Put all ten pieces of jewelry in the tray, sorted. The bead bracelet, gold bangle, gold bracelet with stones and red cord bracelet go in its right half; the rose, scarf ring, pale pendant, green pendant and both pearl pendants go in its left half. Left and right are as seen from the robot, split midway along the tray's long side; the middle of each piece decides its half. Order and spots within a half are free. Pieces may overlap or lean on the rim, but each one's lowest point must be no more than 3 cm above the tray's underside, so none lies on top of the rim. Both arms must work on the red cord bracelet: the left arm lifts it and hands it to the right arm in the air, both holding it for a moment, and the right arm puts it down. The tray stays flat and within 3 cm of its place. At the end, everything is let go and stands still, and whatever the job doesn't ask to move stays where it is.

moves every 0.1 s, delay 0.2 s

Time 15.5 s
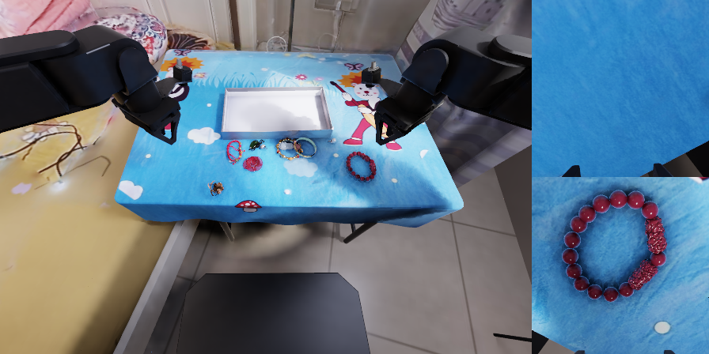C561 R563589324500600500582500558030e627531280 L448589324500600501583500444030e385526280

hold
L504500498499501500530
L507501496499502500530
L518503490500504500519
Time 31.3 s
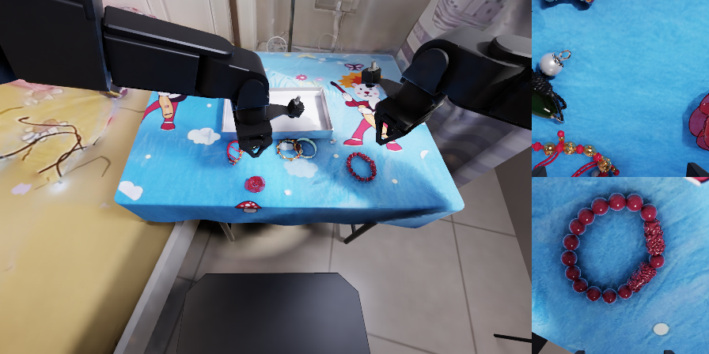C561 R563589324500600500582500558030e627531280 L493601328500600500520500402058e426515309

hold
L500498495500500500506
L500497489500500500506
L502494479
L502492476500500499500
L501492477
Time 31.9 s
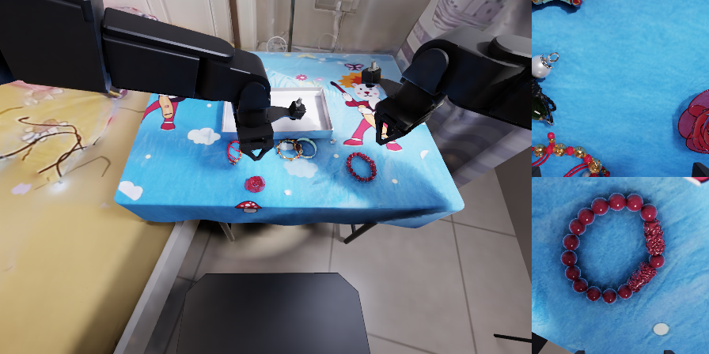C561 R563589324500600500582500558030e627531280 L494600325500600500521500402063e426515309

L501493485
L501496489500500500500
L500498491
L501499489
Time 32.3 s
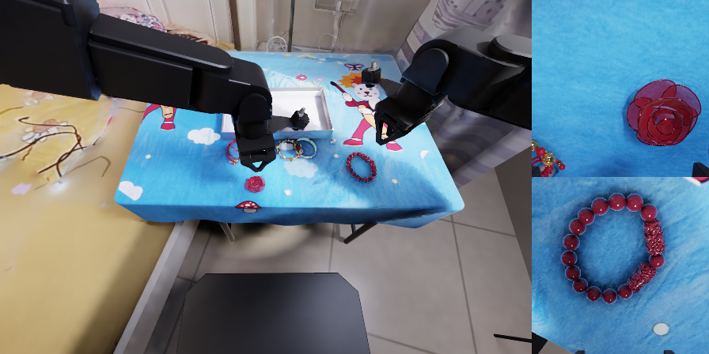C561 R563589324500600500582500558030e627531280 L494599318500600500522500402063e425515309

L501499489
L500501490499499500500
L499503492
L499506494
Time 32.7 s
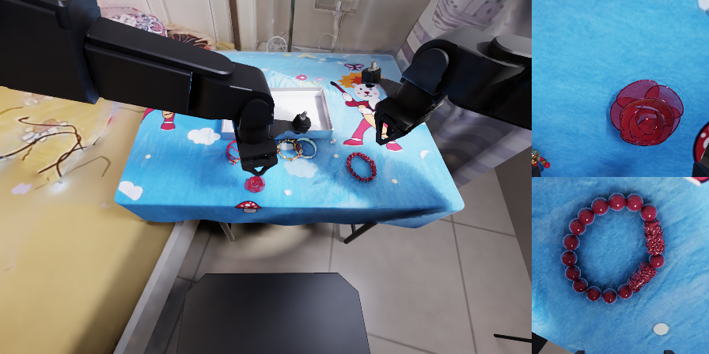C561 R563589324500600500582500558030e627531280 L495599315501600501522500403063e425515309

L499506496
L499503497
hold
hold
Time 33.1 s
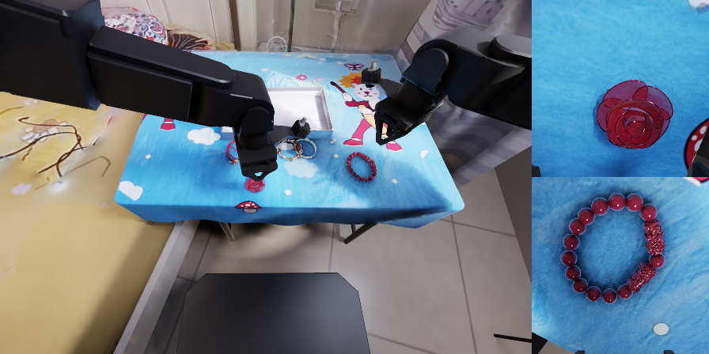C561 R563589324500600500582500558030e627531280 L494601314500600500523500403063e425516309

hold
L499504497
L499509495
L499521491
L499530490
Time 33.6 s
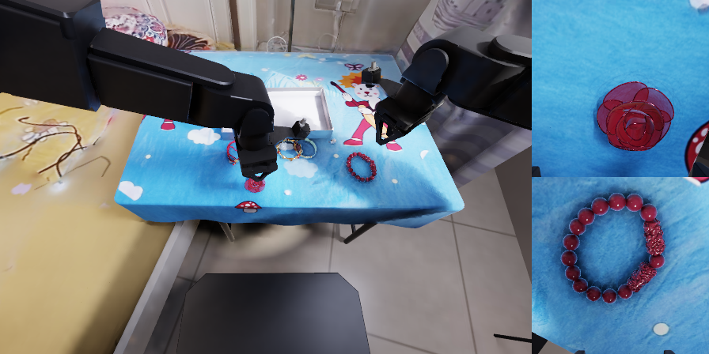C561 R563589324500600500582500558030e627531280 L494602313500600501523500403063e425518309

L499531493
L500527498e502526499
L501517504e500521498
L501512503
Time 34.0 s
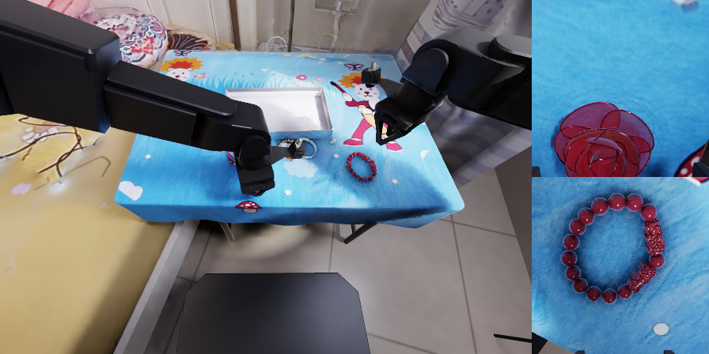C561 R563589324500600500582500558030e627531280 L494613309500600500521500402063e426525309

L500506507
L500504508
L500504507502498500494
L500504507501498500494
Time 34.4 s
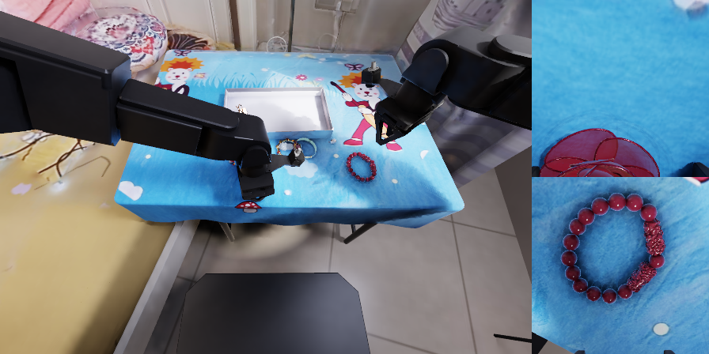C561 R563589324500600500582500558030e627531280 L494616308500600499521499402063e426529309

L500503505501498500489
L500503505500498500489
L500503504500498500489
L499502504500498500489
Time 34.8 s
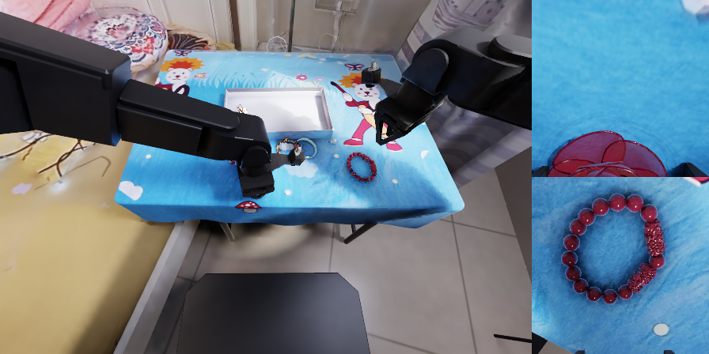C561 R563589324500600500582500558030e627531280 L494616309501600500521500402049e426529309

L499502504500498500489
L499502503500498501489
L499502503500499501489
L499502504500499500494
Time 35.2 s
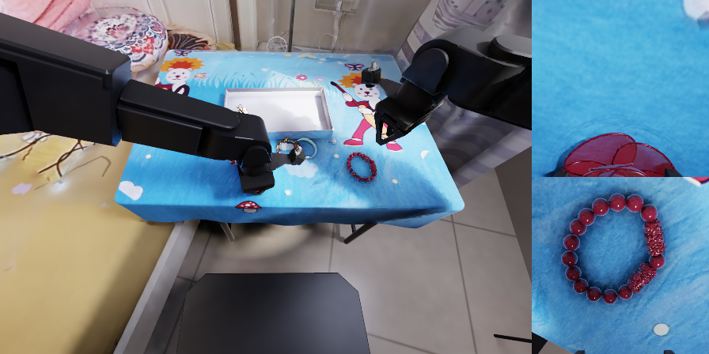C561 R563589324500600500582500558030e627531280 L494616309501600500522500402037e426530309

L499502504500499500494
L498498504500498501494
L499493504500498501505
L500480503
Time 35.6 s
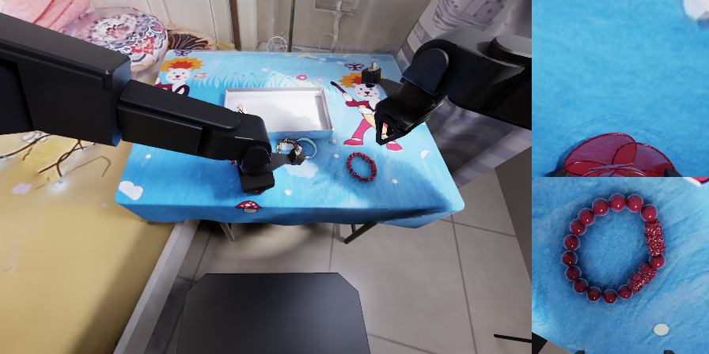C561 R563589324500600500582500558030e627531280 L494616309501600500522500402037e426529309

L500468503e491484498
L502461505e490479498
L502463505
L501474503
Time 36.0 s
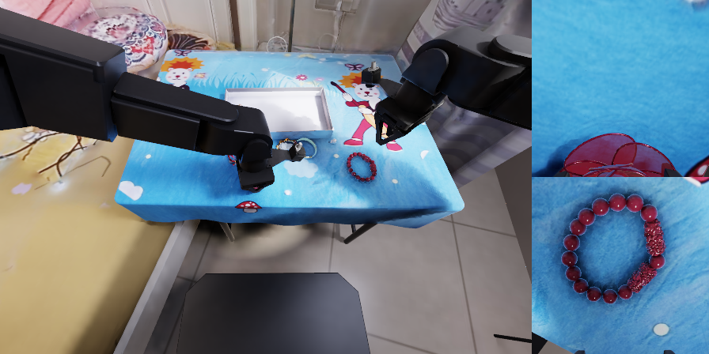C561 R563589324500600500582500558030e627531280 L494609310499600500523500403037e424527308

L501481502
L500489502
L500492503e500489500
L500493503e501490501
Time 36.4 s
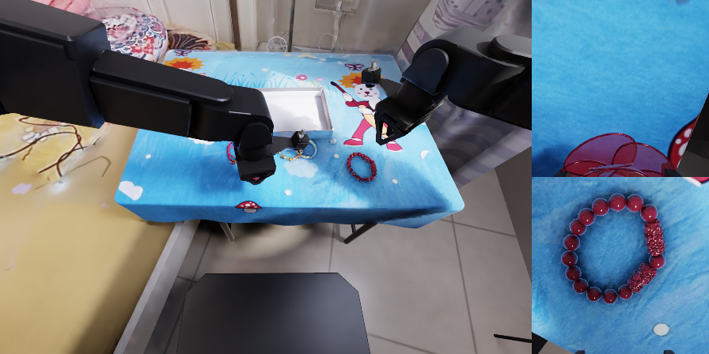C561 R563589324500600500582500558030e627531280 L494603310500600500522500403037e423522308

L500493504
L500496500
L500497500
L500497500
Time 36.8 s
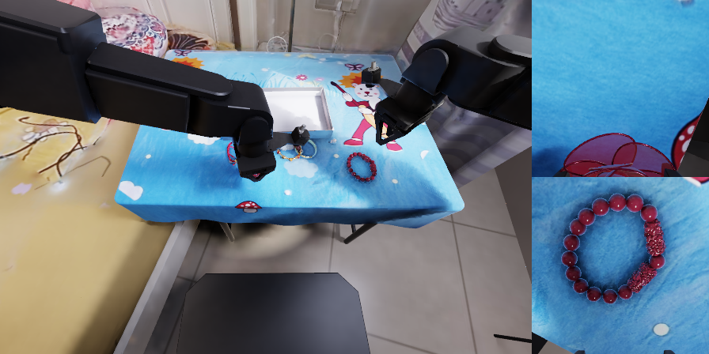C561 R563589324500600500582500558030e627531280 L494602311500600501523501403037e423521308

L500497500
L500497500
L500497500
L500497501
L500497501
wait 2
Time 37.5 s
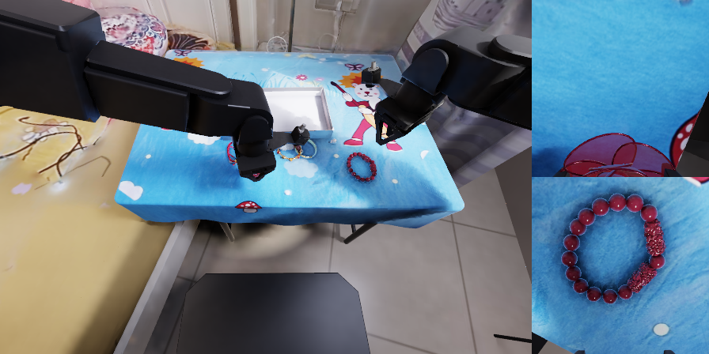C561 R563589324500600500582500558030e627531280 L494601311500600500523500403037e423520308

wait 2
L500499506
L500499512
L500499527
L500499541
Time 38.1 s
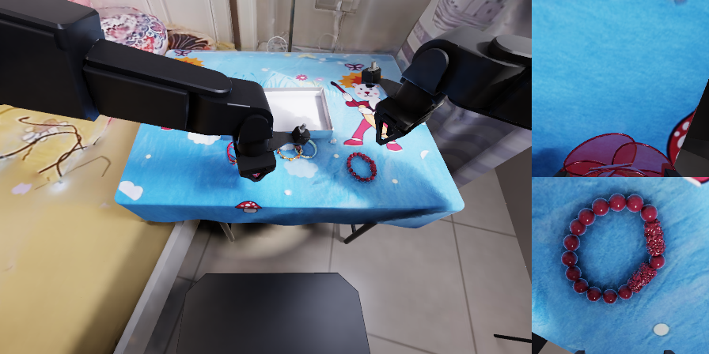C561 R563589324500600500582500558030e627531280 L494601310500600499521499402037e423519308

L500499538502497500500
L502497539502497500500
L502497539e511493504
L502496548502497500500
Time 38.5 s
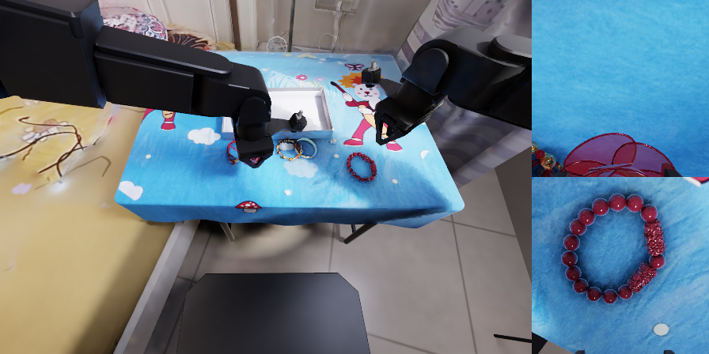C561 R563589324500600500582500558030e627531280 L493601320500600498520498402037e425518309

L500497537503496500500
L499499535502496500500
L500499536
L501498546501497500500
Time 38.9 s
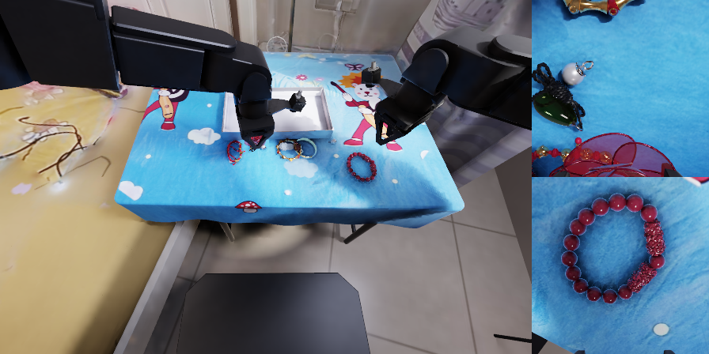C561 R563589324500600500582500558030e627531280 L494600333500600499520499402037e429516310

L501497535502497500500
L500497536502496500500
L501498538
L501498537502496500500
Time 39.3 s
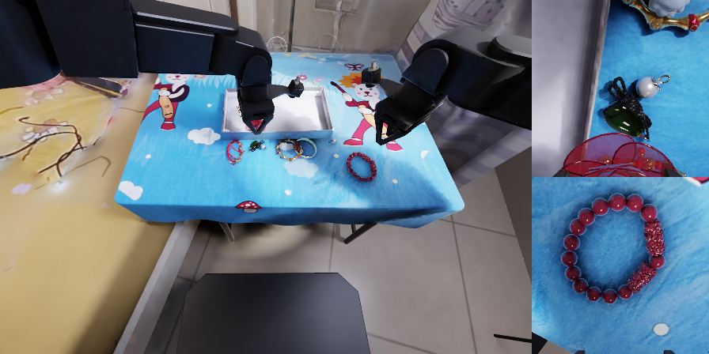C561 R563589324500600500582500558030e627531280 L494600344499600498520499402037e434516312

L499502533502496500500
L499506529
L500511529
L499517524500497500500
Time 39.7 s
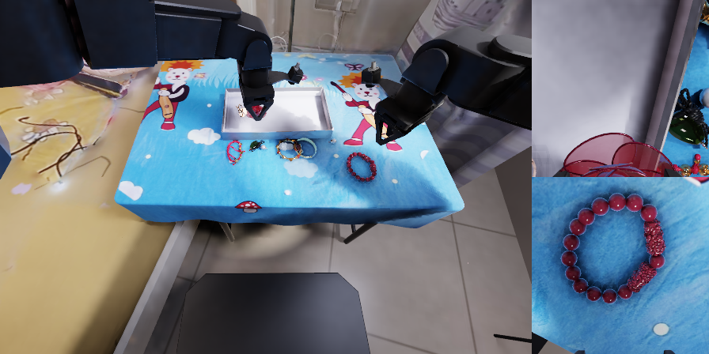C561 R563589324500600500582500558030e627531280 L495599356500600500520500402037e440517313

L497525515
L496526512500497501500
L495519507
L496517503
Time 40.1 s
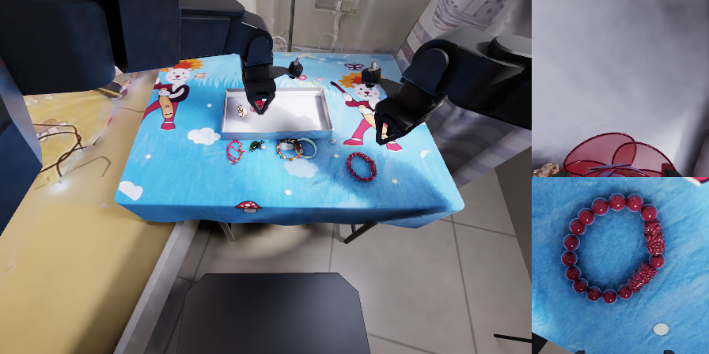C561 R563589324500600500582500558030e627531280 L496604363502600500522499402037e447520314

L496517502
L497519500
L497518499
L497515500
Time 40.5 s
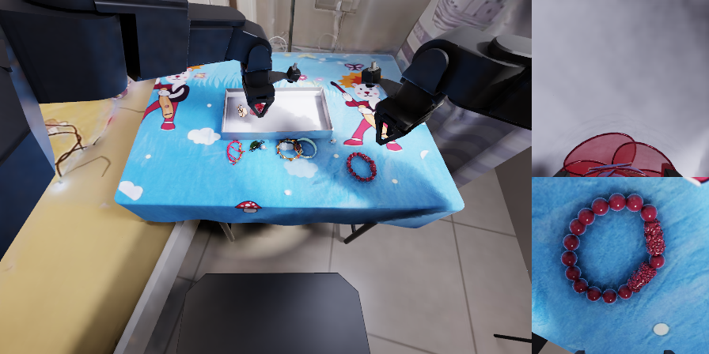C561 R563589324500600500582500558030e627531280 L496609364502600500523500403037e449523314

L497512501
L497512500
L497514499
L497514499
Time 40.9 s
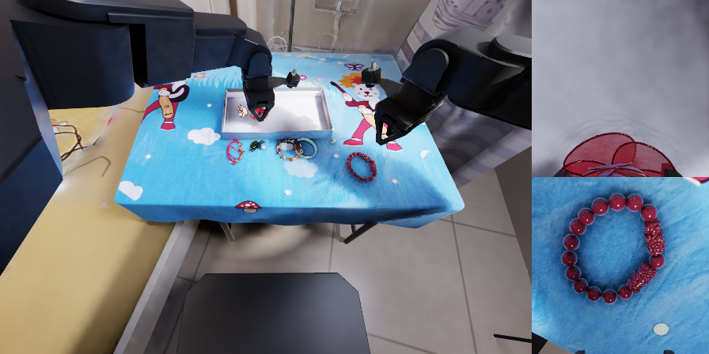C561 R563589324500600500582500558030e627531280 L496611364502600500523500403037e450525314

L497511499500500502525
L497508500500500502525
L497506500500500501518e499508499
L497506500e499508499
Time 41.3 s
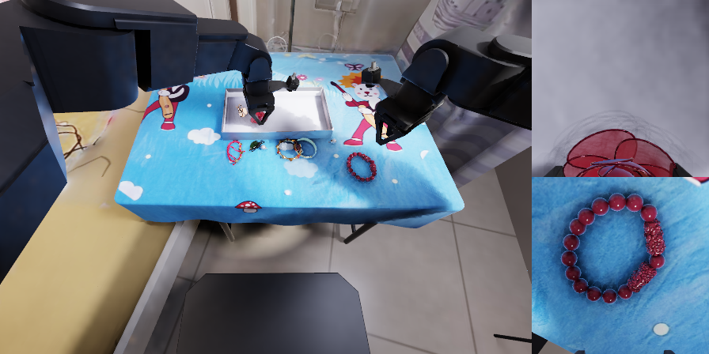C561 R563589324500600500582500558030e627531280 L496613363502600500523500403059e451526314

L499507499
L498506499
L496505500
L497505500
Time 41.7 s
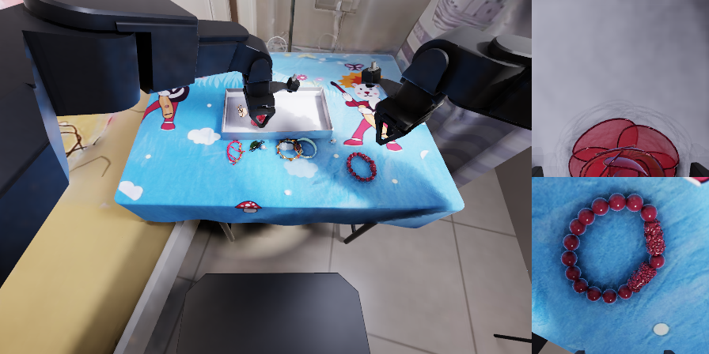C561 R563589324500600500582500558030e627531280 L496613363501600500522500402061e451527314

L498505500
L497505500
L497505500
L497505500
L497505500
L497505500
L497505500
L497505500
L496505500
L497505500
L498503500
L498501501
L498501501
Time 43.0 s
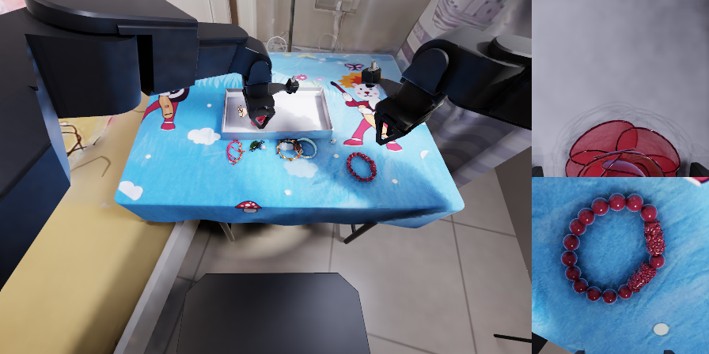C561 R563589324500600500582500558030e627531280 L495614363501600500523500403061e451528314

hold
L499501501
L498501501
L498501501
L498501501
L498501501
L498501500
L498501500
L500501500
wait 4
L499496500
L500489500
L502477500
L501468500
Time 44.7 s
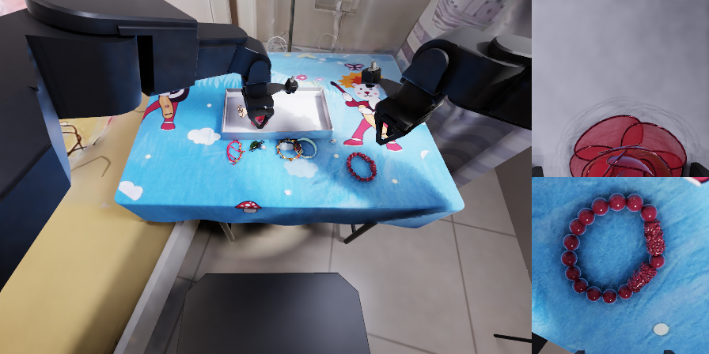C561 R563589324500600500582500558030e627531280 L494614363500600500523500403061e450527314

L502463501501498498494
L502468500501496498494
L500476493500490499489
L498479489500485499489
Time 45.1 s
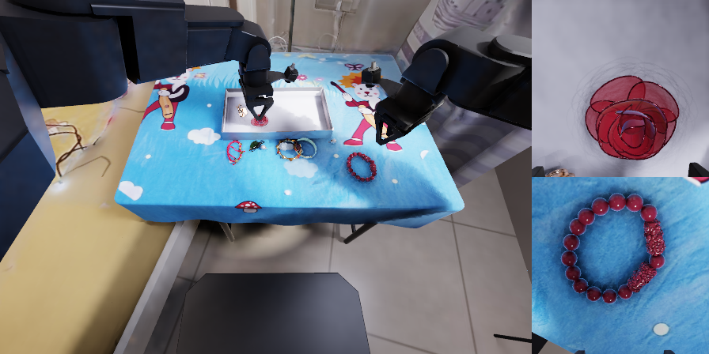C561 R563589324500600500582500558030e627531280 L493605364499600501528501404056e445523314

L496480485500484498489
L496481482500483498489
L495485480499484498489
L496488478499484498489
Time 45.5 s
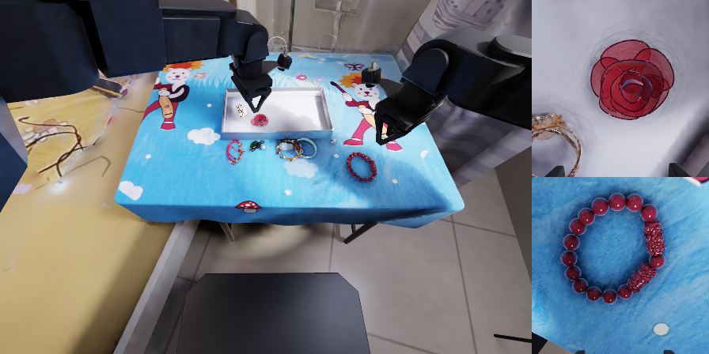C561 R563589324500600500582500558030e627531280 L490600361498600501554502416039e437520312

L494489479500483498493
L494490478500484498500
L494492478499484499500e484490495
L494494478499483499500e487491496
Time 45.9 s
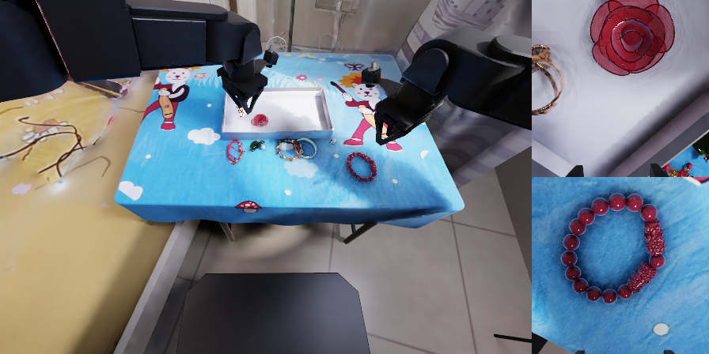C561 R563589324500600500582500558030e627531280 L485598355499600501575502434027e429519310

L492493481501484500500
L490496479499483499500
L491498478499482499500
L493498478500483498500
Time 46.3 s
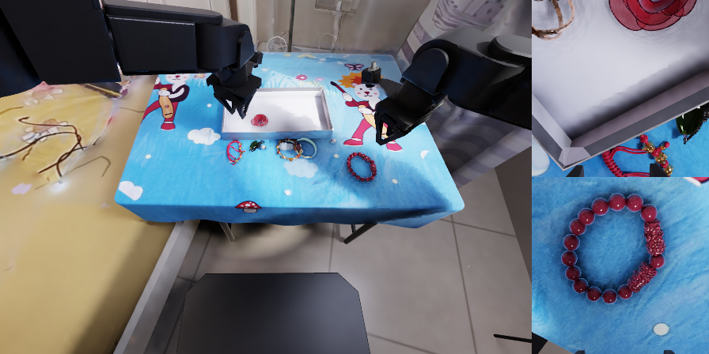C561 R563589324500600500582500558030e627531280 L481596349498600501591502459027e424518309

L494503475498484498500
L493505476498484498500
L497503484498490499500
L499503486498493498500
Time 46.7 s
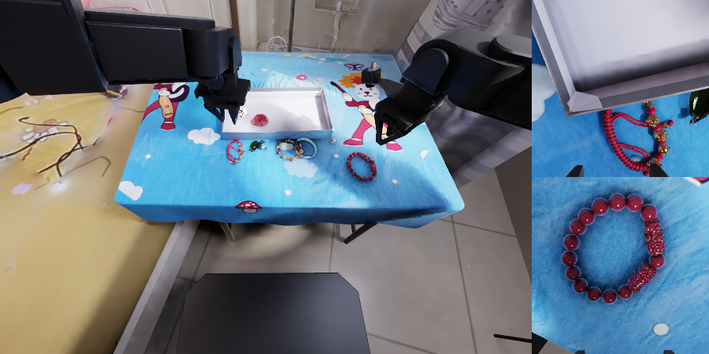C561 R563589324500600500582500558030e627531280 L477597344498600502598502482027e420520307

L498503488499492499500
L498505486498492499500
L498505487498493499500
L500502491499496499500
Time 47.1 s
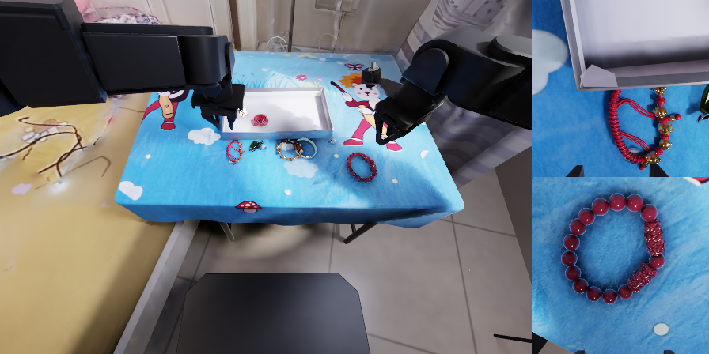C561 R563589324500600500582500558030e627531280 L476598340499600502600501496027e418524306

L500503493499497499500
L500505493499496499500
L500507492498496499500
L501505493
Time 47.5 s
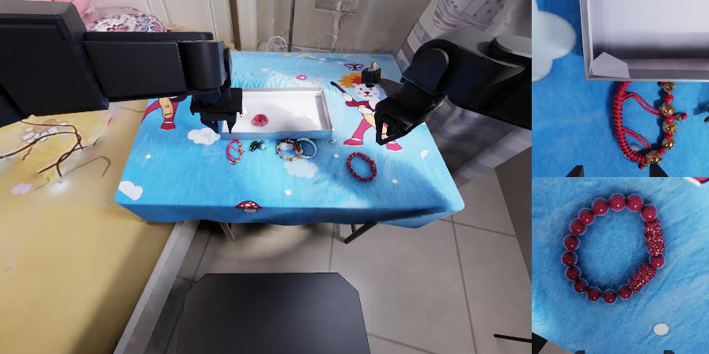C561 R563589324500600500582500558030e627531280 L475600339499600502600501505027e417527305

L501501495
L501499497
L501499497
L501499496
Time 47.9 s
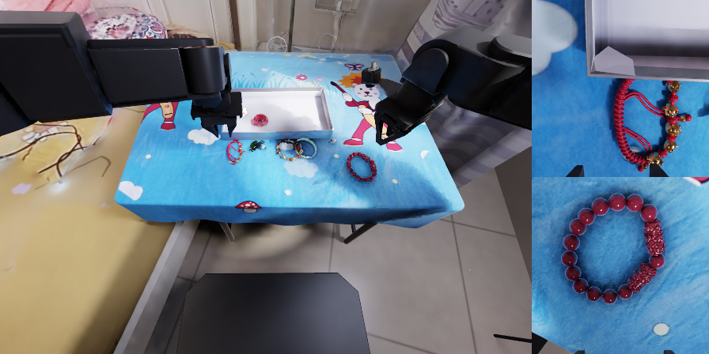C561 R563589324500600500582500558030e627531280 L475601338499600501600501507027e417528305

L501499496
L501499496
L501499496
L501499496
L500499498
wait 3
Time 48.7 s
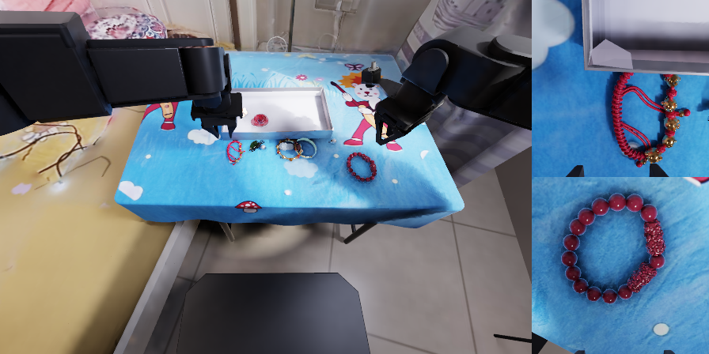C561 R563589324500600500582500558030e627531280 L475601337499600500600501507027e417529305

hold
L500503498
L501508496
L501519493
L501525492
L500524494
L500518499
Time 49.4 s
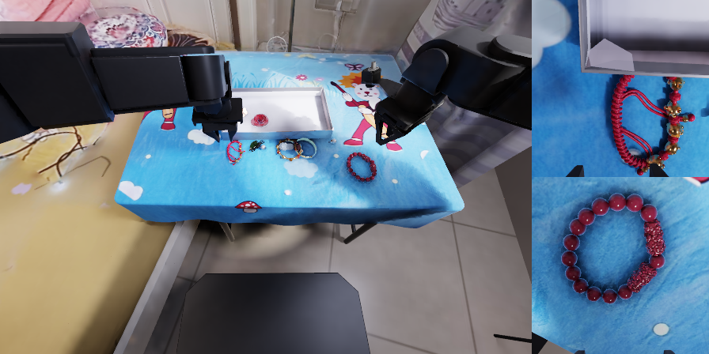C561 R563589324500600500582500558030e627531280 L475607334500600500600500507027e416532304

L500513502
L499512505
L499511505
L499508504
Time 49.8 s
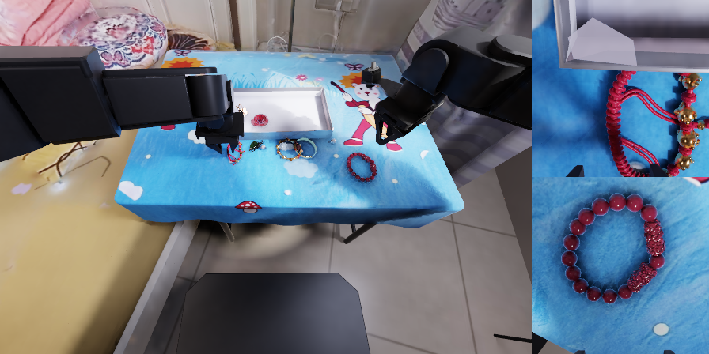C561 R563589324500600500582500558030e627531280 L475613333500600498600500506027e416536303

L501507504
L501508504
L501507504
L501507503
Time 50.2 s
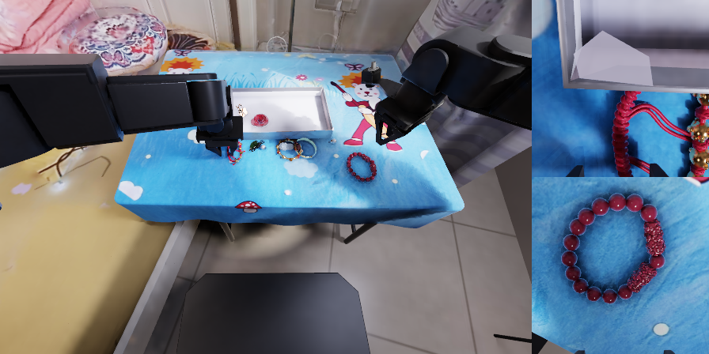C561 R563589324500600500582500558030e627531280 L475615333500600499600500507027e416538303

L502506504
L502505504502500500494
L502503503501500500494
L501503503501500501489
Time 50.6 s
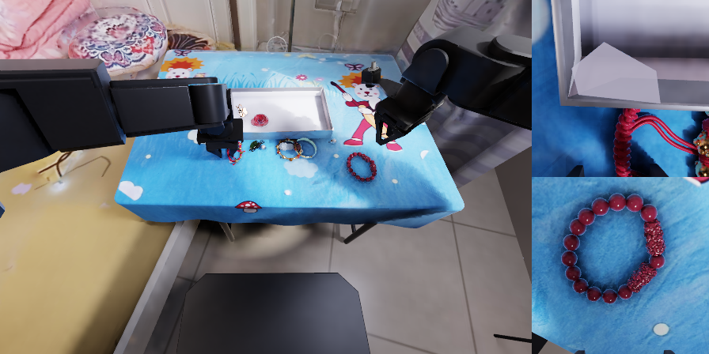C561 R563589324500600500582500558030e627531280 L475616333501600499600499507025e417539303

L500503502501500501489
L500503502501500501490
L500503502500500501493
L500503502500500501495
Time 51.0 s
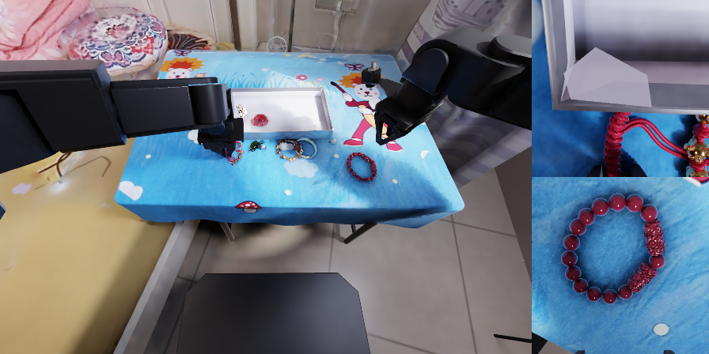C561 R563589324500600500582500558030e627531280 L475616333501600500600499506009e417540303

L500503502501500501495
L500503503501499501495
L500503502500500501495
L500503502500500501504
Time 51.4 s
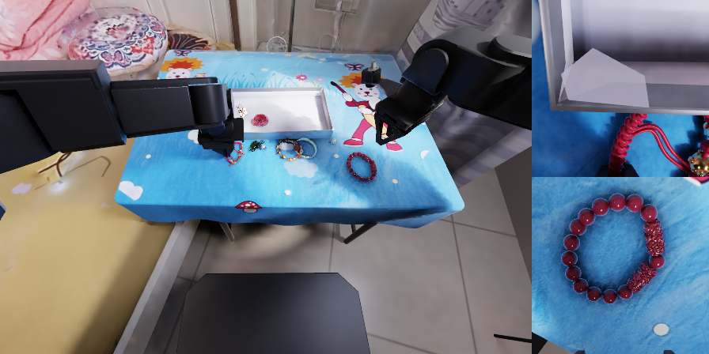C561 R563589324500600500582500558030e627531280 L475616333501600500600499507006e417540303

L500503502
L500503503
L500503503
L500503503
L500503503
L500503503
L500502502
L500502501
L500502501
R495499501499502502500 L500496501
